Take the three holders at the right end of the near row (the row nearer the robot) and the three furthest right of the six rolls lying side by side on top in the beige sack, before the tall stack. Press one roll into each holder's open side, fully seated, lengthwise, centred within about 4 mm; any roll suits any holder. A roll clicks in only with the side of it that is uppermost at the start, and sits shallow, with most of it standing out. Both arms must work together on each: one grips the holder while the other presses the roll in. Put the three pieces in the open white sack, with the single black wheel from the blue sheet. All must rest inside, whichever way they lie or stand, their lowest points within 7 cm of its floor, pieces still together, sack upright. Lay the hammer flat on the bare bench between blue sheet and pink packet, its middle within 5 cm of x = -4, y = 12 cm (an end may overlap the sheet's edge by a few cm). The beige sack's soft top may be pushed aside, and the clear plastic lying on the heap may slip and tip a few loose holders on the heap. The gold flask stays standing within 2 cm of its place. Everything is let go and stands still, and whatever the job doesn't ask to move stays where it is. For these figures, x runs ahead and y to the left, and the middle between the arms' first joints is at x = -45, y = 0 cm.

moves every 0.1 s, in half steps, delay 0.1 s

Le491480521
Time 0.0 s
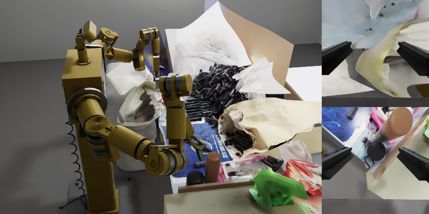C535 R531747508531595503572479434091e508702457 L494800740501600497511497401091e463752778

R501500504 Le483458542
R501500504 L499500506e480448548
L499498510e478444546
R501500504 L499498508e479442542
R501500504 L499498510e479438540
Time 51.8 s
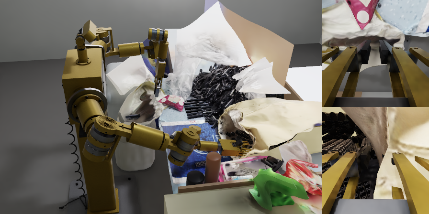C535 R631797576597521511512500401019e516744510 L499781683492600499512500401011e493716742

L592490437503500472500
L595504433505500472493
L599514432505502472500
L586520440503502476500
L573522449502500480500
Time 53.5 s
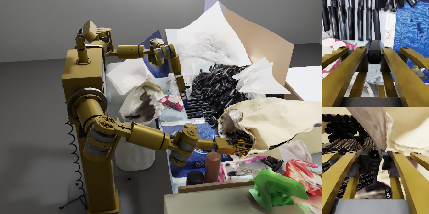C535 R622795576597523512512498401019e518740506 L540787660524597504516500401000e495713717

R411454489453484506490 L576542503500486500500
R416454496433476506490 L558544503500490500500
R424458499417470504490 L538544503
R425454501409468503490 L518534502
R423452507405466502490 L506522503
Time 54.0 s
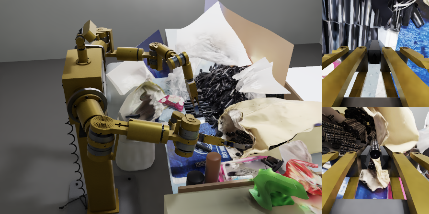C535 R600787572592538511532443425019e522722502 L555798661523597505524500403000e494716710

R420456510403462502490 L502516502
R418464508403458502490 L500514502
R420476508405456502490e487430557 L499510488
R427488507411456503490e483444558 L499502476
R423506505411452505490 L500500470
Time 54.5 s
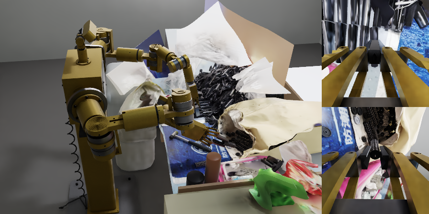C535 R578781571587549503548414515020e520701516 L556801660524597506524500403000e493718708

R423514503409448505490 L498500468
R425520501411448505490 L496492481
R423524503411448505490 L493484491
R433522504423454505490 L492476499500498500517
R439522503431460506490 L490470503500498500517
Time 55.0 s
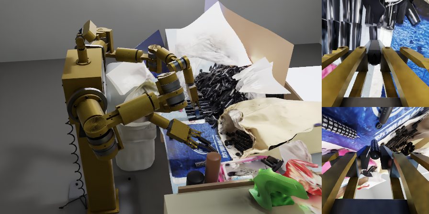C535 R558787570583556498525465590020e514692533 L555799656523597506524500403001e492716703

R449526502451472504490 L489472505500500500530
R455530506469482502490e491540539 L491480505500500500518
R459538503484490502490e501560528 L498490504500500498511
R464546502
R469544502
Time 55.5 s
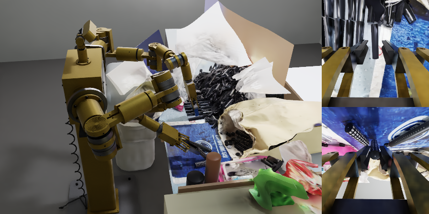C535 R547794570582556495507499600020e510697544 L552795656524597506523500403031e493714705

R473538503e500560514
R480534502e505560505 Le500488500
R482536498 Le500488502
R490520497500500502514 L502498502
R494506499500500502505
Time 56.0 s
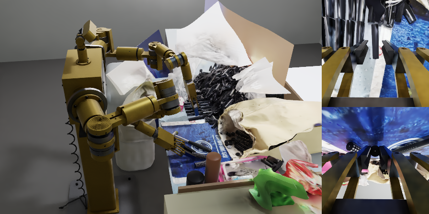C535 R542801571583556496506499600019e510708546 L552795656524597506524500403031e493713705

R492490499501500508513e516500472
R490476501500500516509e524480453
R499474496502502532507
R510470497505502545500
R533468494507506555500
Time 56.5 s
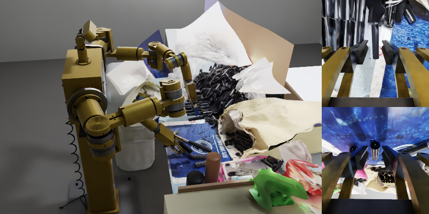C535 R538800571569572496504502600031e515703534 L552795656524597506524500403031e493712705

R543474493508508563500
R545480494509510558500
R539486491506510551500
R529492494504506535500
R519496496503506521500
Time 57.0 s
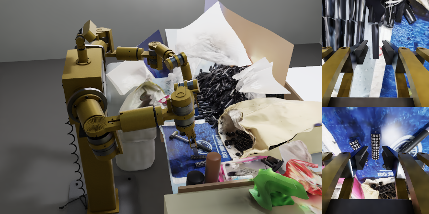C535 R546795571522597498506500600031e521696506 L552795656524597506524500403031e493712705

R506500497501504510500
hold
hold
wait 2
R502510500 L502510500500498500500
R506520503 L504522500500496502500
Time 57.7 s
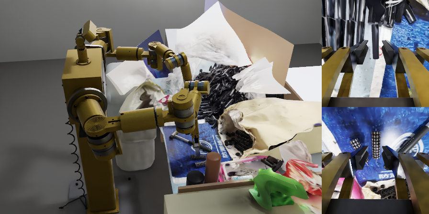C535 R547795570518598498507500600031e521698506 L552795656524597506524500403031e493713705

R506532501 L504534500
R506536499 L502538500500498500500
R502532498 L500534500
R500526498 L500530502
R500512500500500500469 L498516502500500500469
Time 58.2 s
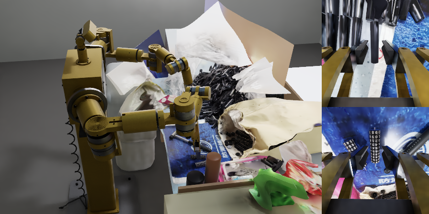C535 R548802571517598499507500600031e522702506 L553802656523597506526500403031e493716705

R500504500500500500469 L498504500500500500469
R500500500500500500481 L500500500500500500481
R500500500500500500481 L500500500500500500484
R500502500500500500481 L500500500500500500484
L500500500500500500484
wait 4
R500486500 L496488498
R500472498 L492476497
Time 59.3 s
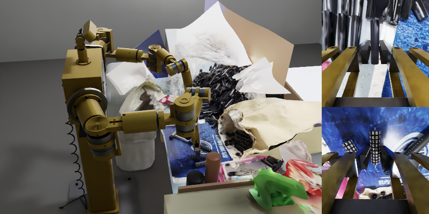C535 R548803571517599499507500600021e522702506 L553803656523597506526500404018e493717705

R500438502502500500490 L487448494
R499408508506500501490 L479424489496500500490
R492390529522502503490 L467408472476498499490
R485386540538504505490 L459402461458496499490
R482382544547506508490 L452402462448496498490
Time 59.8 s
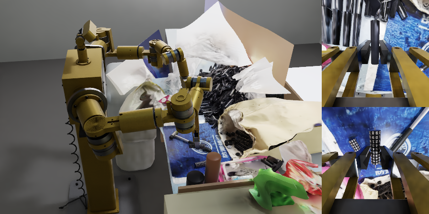C535 R545784575514599509508490599021e520695500 L546787651523597495528489405018e494712713

R482376550553508509490 L447404459442496497490
R480380548553508511490 L447408459440498497490
R478378548553506511490 L448410461440496499490
R480380548553508511490 L454412466439494501490
R478384548551508510490e484538436 L459416471442496499490
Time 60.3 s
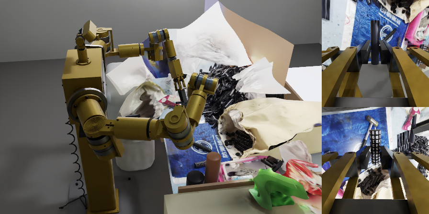C535 R537748592507581558516441579021e516696476 L530759637526577442530436429018e491723746

R478386546551506510490e485544444 L468418478442494499490
R476386547553506511490 L472420480441494501490
R476392543551508512490 L482424486443494501490
R476396543547506512490 L487424488443494501490
R483424542535504508490 L491426493441496501490
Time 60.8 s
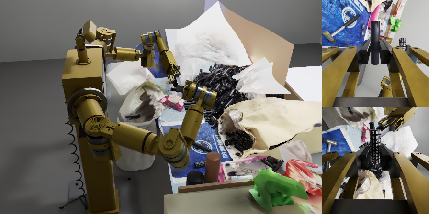C535 R531719605504548588526415545021e512704465 L525736630530538413531409471018e480744761

R487448541528504505490 L495426493441496503490
R486480545516502504490 L497432494443496503490
R490504549 L495434491445496501490e433606453
R490506545 L495456491461498503490e452578452
R490508535e516510530 L495476491477500503490
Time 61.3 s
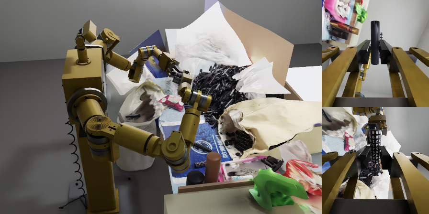C535 R528710616505532595531410529021e513708466 L524715628534490407530407521018e464769760

R494504519e510512517 L499490496490500501490
R495500507
hold
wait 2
R495498505
R490494513
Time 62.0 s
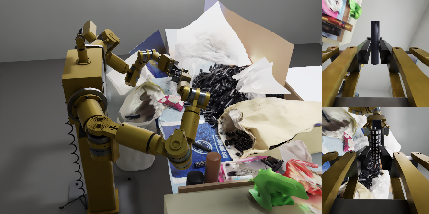C535 R527711620505532594531410529021e515709470 L524712628534483408530409528018e460774756

R493496509
R496496503
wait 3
R500500502
R500502504
R500502504
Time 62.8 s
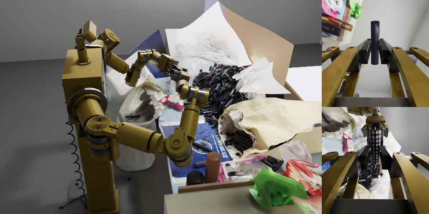C535 R526710622505532595531410529021e516709471 L524712628534483408530409528018e460774756

R500502504
R499502506
R499502506
R500502504
R500500504
